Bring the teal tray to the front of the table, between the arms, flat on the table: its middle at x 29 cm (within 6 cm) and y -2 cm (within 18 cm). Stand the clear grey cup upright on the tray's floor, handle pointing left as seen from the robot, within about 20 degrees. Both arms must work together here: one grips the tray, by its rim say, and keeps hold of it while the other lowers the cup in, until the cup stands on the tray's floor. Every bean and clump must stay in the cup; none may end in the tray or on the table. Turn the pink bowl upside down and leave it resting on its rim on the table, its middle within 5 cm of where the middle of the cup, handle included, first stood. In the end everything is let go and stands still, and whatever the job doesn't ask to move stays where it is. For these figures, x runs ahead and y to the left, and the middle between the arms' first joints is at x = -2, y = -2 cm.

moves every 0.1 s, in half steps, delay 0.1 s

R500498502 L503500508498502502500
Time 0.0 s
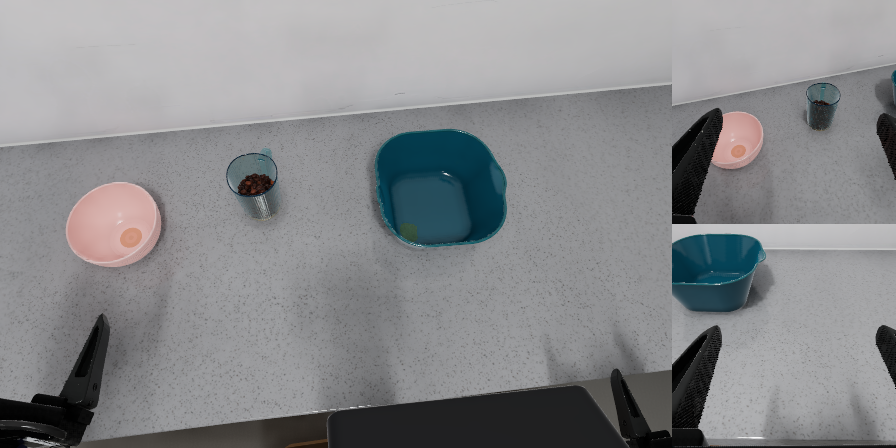C567 R595634263486513598599501514100 L440592269513516598599506486099

R500494504498500502500 L506500517495504506500
R497488514492500503500 L514504538489512511500
R496478522489500507500 L522508555482516514500
R494472534485500508490 L517514572480514518500
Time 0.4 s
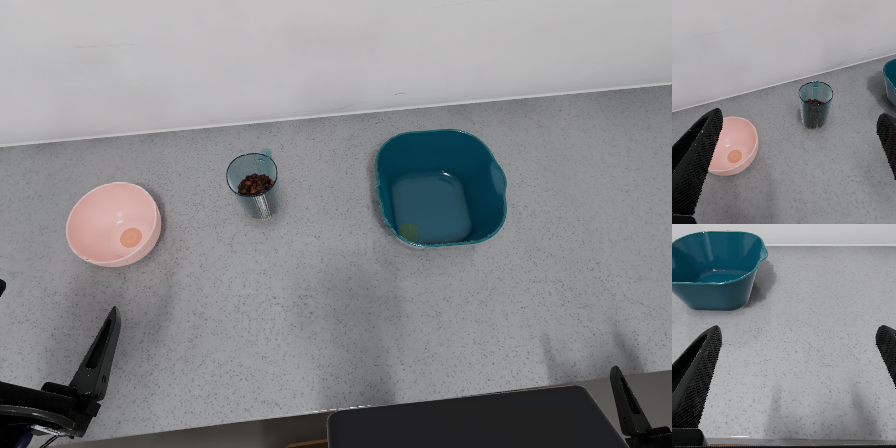C567 R594633264485516598599503514100 L443591273519519596597510479099

R490472541481498508490 L524520579478520518500
R490478537483498506494 L517522566481516512500
R489480545483500506491 L515528566481514510500
R486482555481500508492 L517532570481518512500
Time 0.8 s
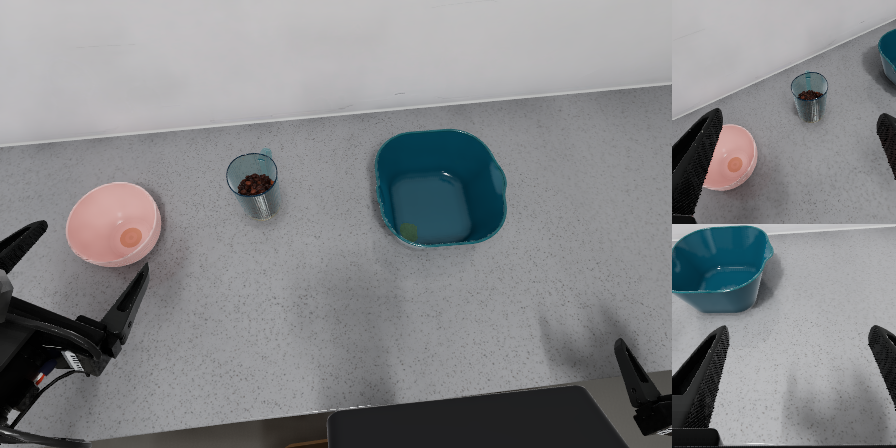C567 R593629272483527595598510515088 L447593285528532590592518465099

R488484557481502508500 L517530566483518512500
R478492556481498508493 L513540568481516510500
R475496562481496508493 L515544570481520510500
R481500562481500506500 L515544570483518510500
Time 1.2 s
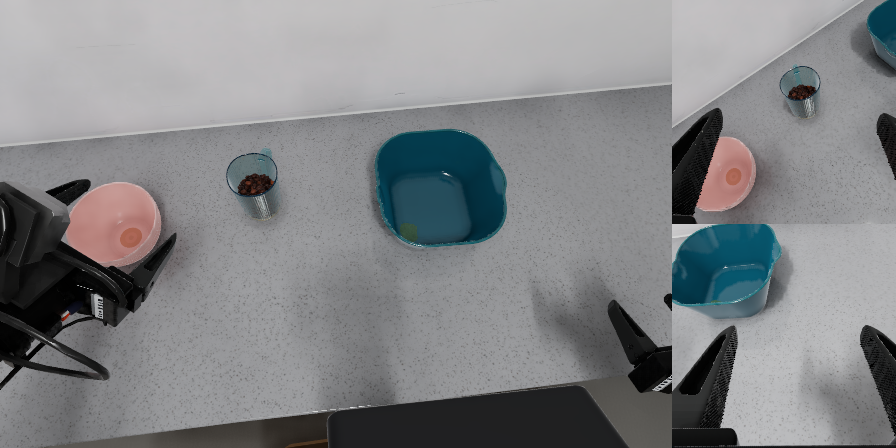C567 R589626282480538591597518514078 L452597296538542582584521450099

R483506563483502504493 L513552570483518506500
R480512560483500504493 L515556566483522506500
R479516562483502504500 L511560568481520506500
R488510539490502503500 L505544547486510503500
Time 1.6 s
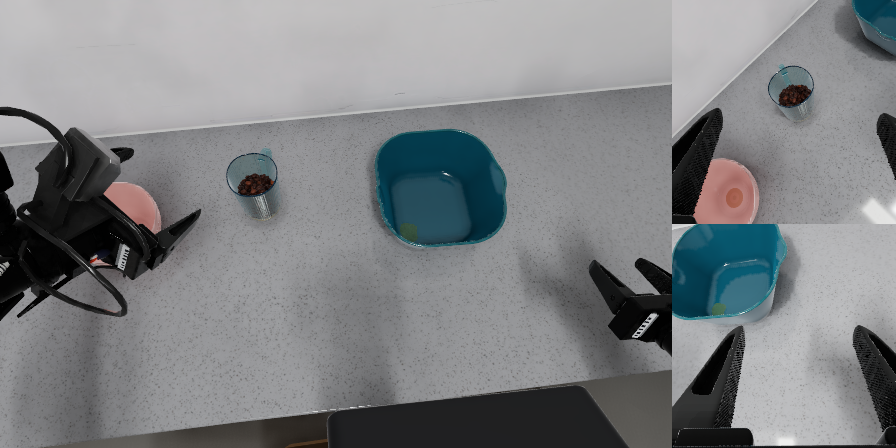C567 R586627293479547586597523511070 L455604306546550573576521438099

R486514537492500503494 L503548545488510503500
R483518544489502505494 L507554547490518503500
R478526554485502505500 L508560557488520501500
R484518537490500503500 L502554542486512501500
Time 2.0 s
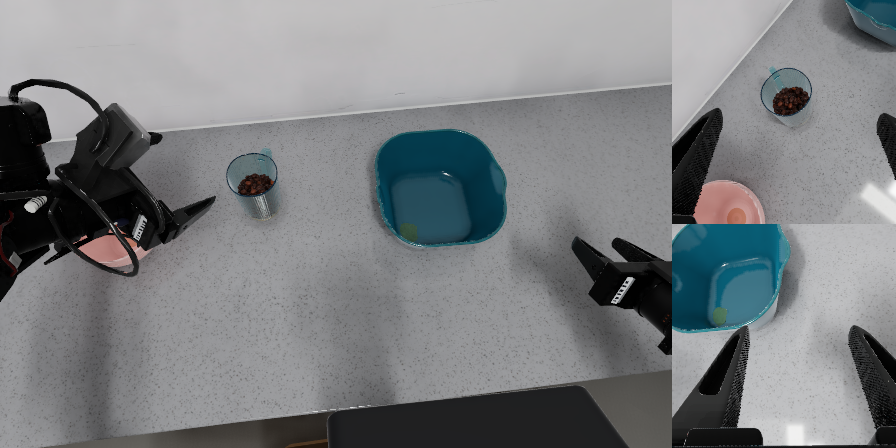C567 R584631301479553582596526508065 L457611314553555564567518428099

R484520535492500501495 L502558540488512501500
R482528540492502503495 L506562541490516499500
R477536550488502503500 L505570547488518499500
R485528533490500501500 L500560534488512501500
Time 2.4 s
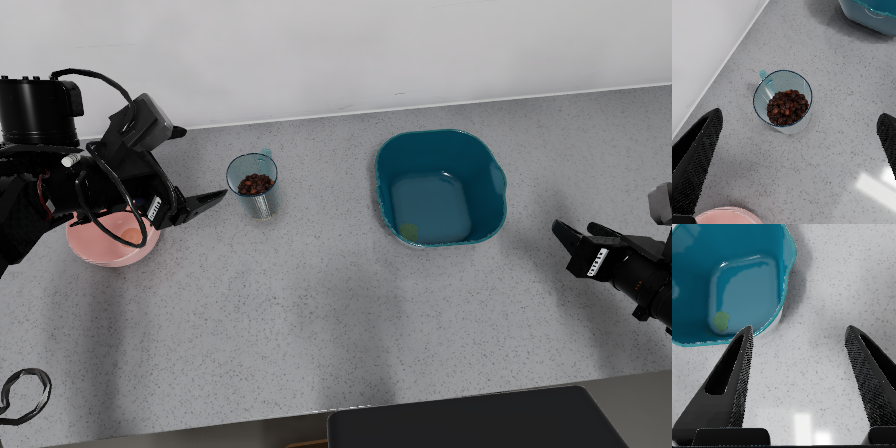C567 R580635309478558578596529506060 L459619322561558555558514420099

R485526531492500501495 L498564534490510499500
R482534536492502503495 L503568532492516495500
R480542540490502503500 L502572534490516495500
R485532529490502501500 L497566528488510497500
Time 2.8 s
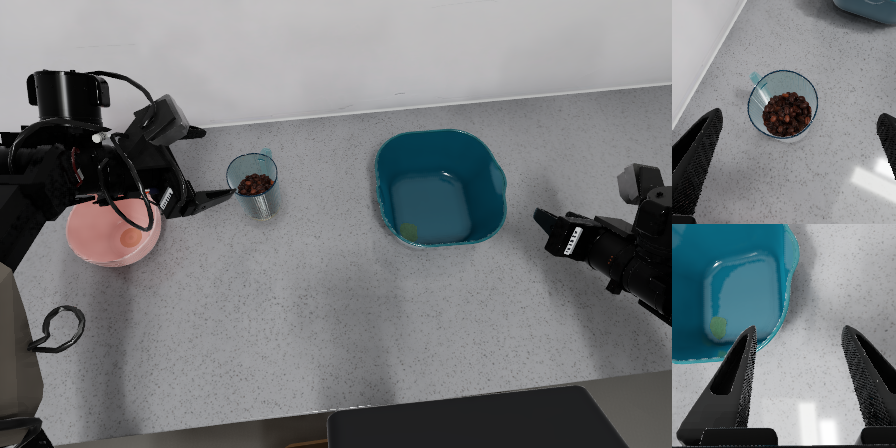C567 R578641316478563574595530503056 L461629328567559545549510413099

R486524523494500501495 L498558522492508497500
R486522521496500502495 L498550518494508497500
R488524519494502501500 L498542516494506497500
R490520515 L499538514496506498500
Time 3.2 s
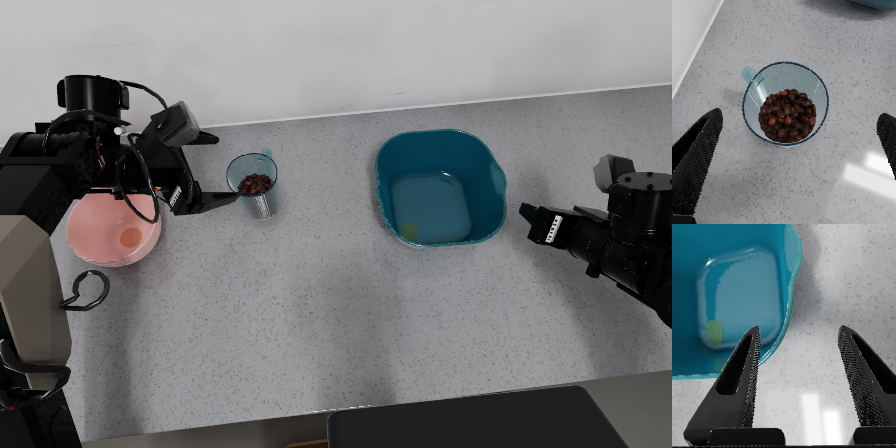C567 R575648321478568570595531500051 L461640332572559536542504409099

R491514513498500502500 L497532510496506498500
R493512509 L497526508
R493510509498500502500 L497522508498502500500
R493508509 L499518506
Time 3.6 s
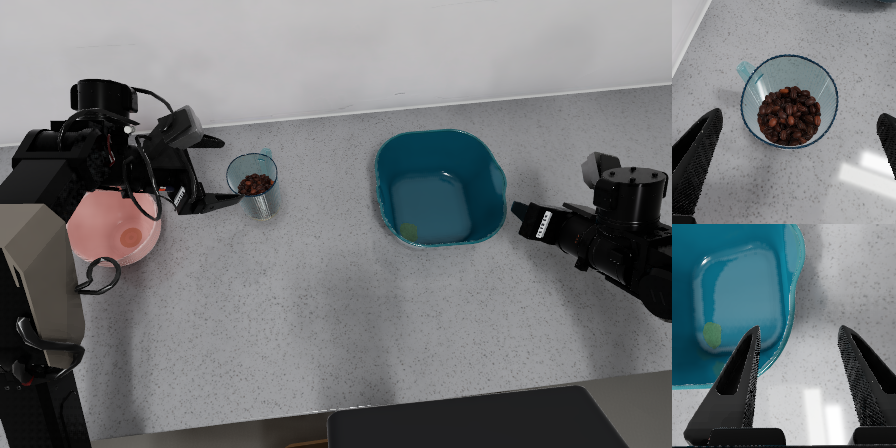C567 R574651323477569568595532499051 L461645334574558533539502408099

R495508510 L499516508498504500500
R495510510498502500500 L499516506
R495506506 L497514506
R496502504 L498510502
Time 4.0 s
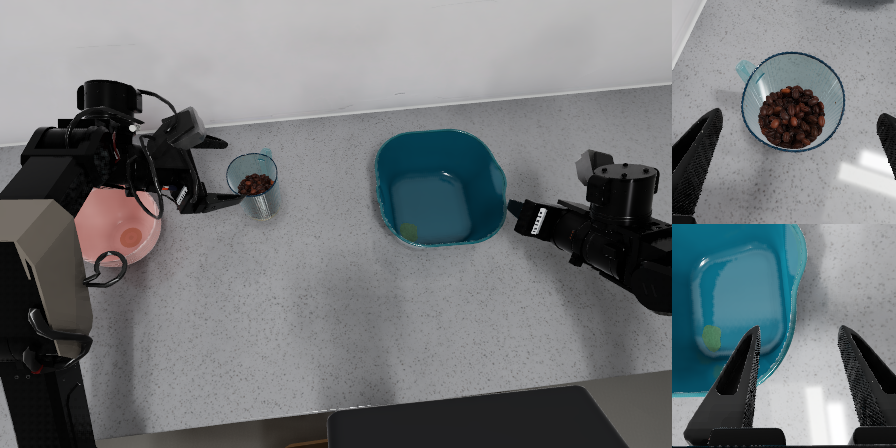C567 R573653324477570567594533498051 L462648335575558531537501407099

L498504502
hold
hold
R495510508 L502504504500502498500
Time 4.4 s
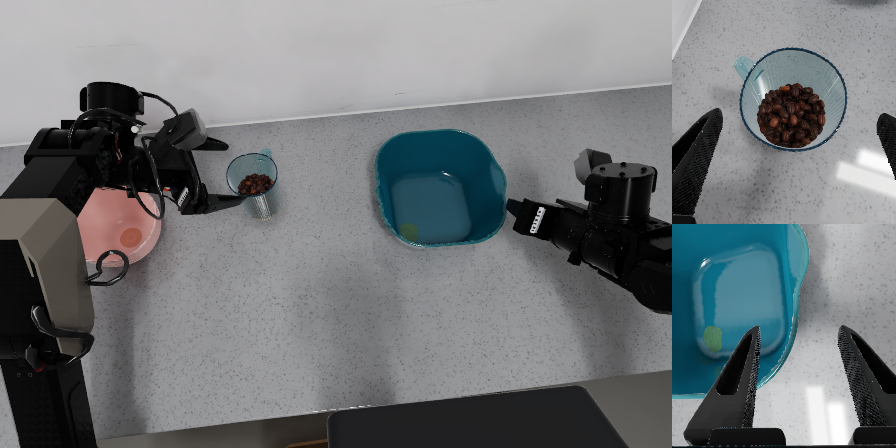C567 R573653325477570567594533498051 L462649335575558530537500407099

R493518513 L505510507
R488536523500502500487 L515522512500500496500
R485546533500502500487 L523530512501500494500
R484552535498500500488 L527534509
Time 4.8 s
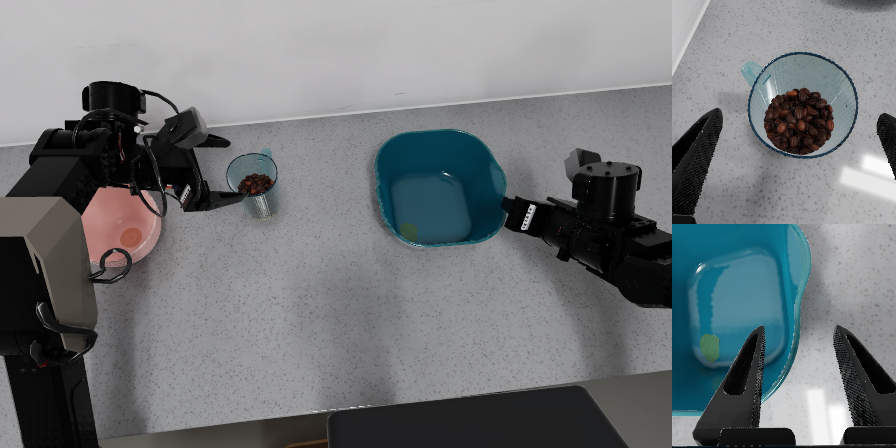C567 R571657328477570568594533497042 L462650337577556532537502407099

R487550533498500500494 L528536505
R489542533500502500492 L528532505
R489538531500502500494 L526530505
R492528523502500500495 L520524504
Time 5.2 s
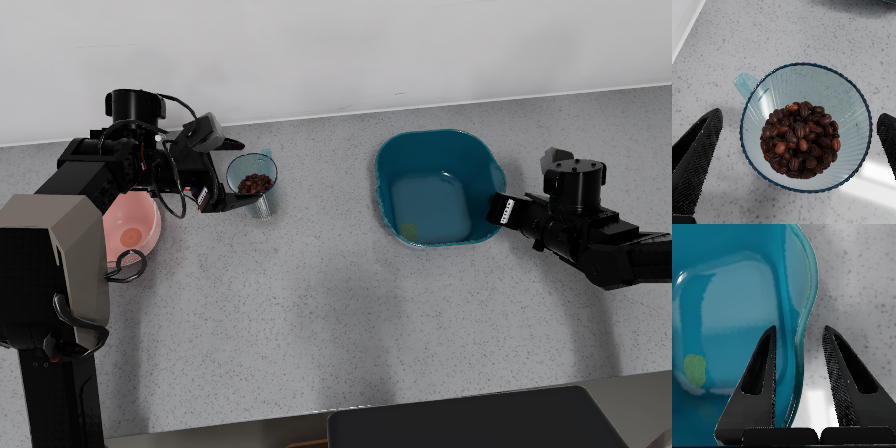C567 R569666334478571567594533497030 L467655339578555531537501407099

R492518515 L514518501
R497508508500500500473 L506512501500500500475
R498502504500500500474 L502506498500500500475
R500498502502500500488 L500504498498498502487
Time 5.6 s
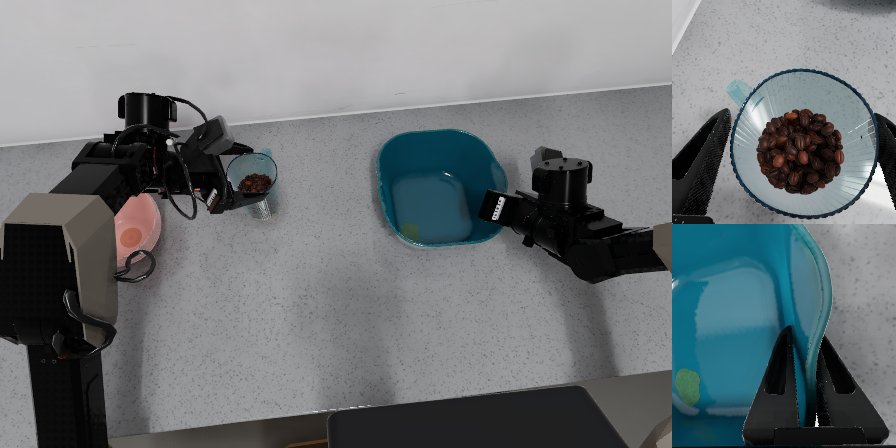C567 R567670337478571567594533497013 L469657340578554531536501407088

R502502498500500498492 L500504498498498502492
R502502498500500498492 L500504498498500502492
R502502498500500498492 L500502498498500500492
R500494498 L503484490
